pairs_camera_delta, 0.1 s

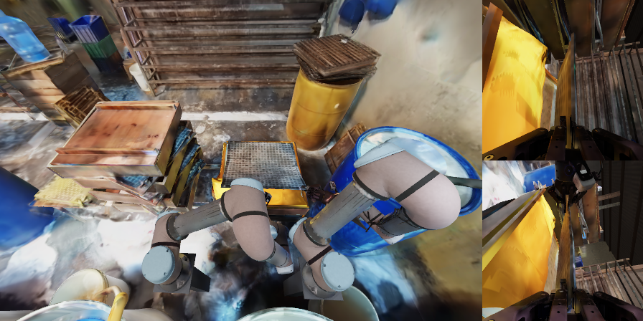R 362 159 1052, -80 -34 48, -2 -80 -60, 7. L 34 158 1053, -30 -58 76, -2 -79 -61, 7. Camera 1724, -2 -62 -78

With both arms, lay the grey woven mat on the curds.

R: position x=+1 y=+3 z=+2 rotation rx=-0.1 ry=-0.1 rz=+0.1 grip=-7 | L: position x=-1 y=+6 z=+4 rotation rx=-0.2 ry=-0.2 rz=-0.1 grip=-7
